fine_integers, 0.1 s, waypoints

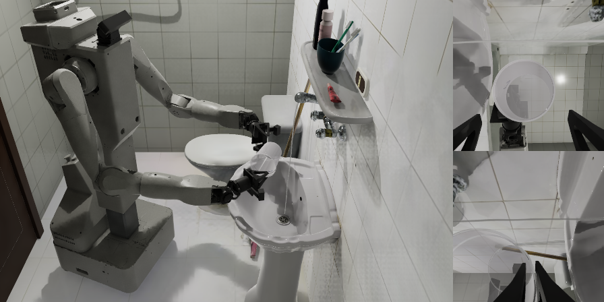R 798 -21 271, 58 81 4, -1 5 -100, 10. L 745 135 316, 64 -77 -1, 1 0 100, 89. Camera 1199 -1404 1368, -32 76 -56, 92 38 0
79786,-2080,27062,-14690,5009,-4661,976,74460,13513,31604,15061,5509,5446,8909

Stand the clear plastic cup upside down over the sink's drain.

79792,-2245,27318,-14627,5035,-4652,313,74624,12666,31492,15193,5487,5587,8909
